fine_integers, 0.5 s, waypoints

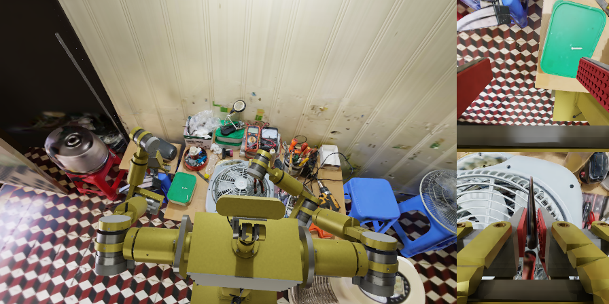R 481 -69 203, 32 1 -95, 6 -100 1, 11. L 419 431 228, 4 0 -100, 0 -100 0, 83. Camera -167 38 1352, 55 3 -83, 7 -100 0
48070,-6865,20307,-30983,-978,-5099,1095,41926,43123,22756,31374,66,585,8300

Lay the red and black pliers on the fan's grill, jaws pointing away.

47960,-5021,18421,-30958,-1050,-5068,0,41926,43124,22756,31380,88,593,8300
